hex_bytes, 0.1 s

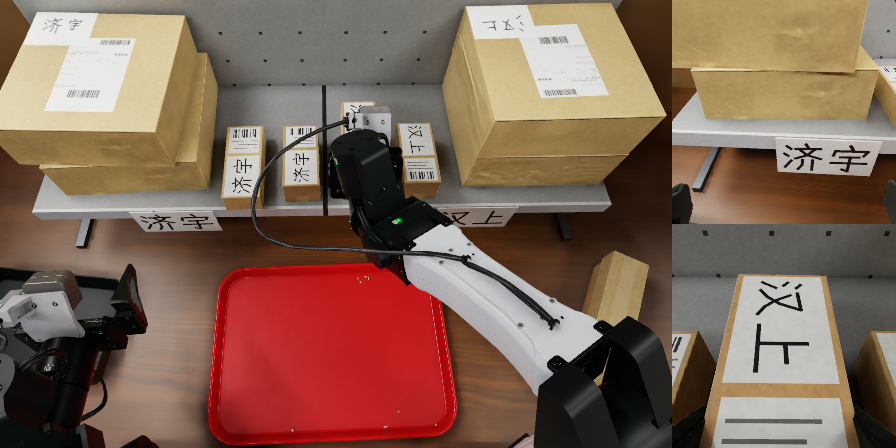R 45 549 413, -3 46 89, 100 1 2, 56. L -311 531 193, -10 20 97, 100 0 10, 93. Camera 784, 1 89 46, 100 -1 0

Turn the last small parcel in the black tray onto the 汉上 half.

8028047F77FB800805D47800800800800800800000
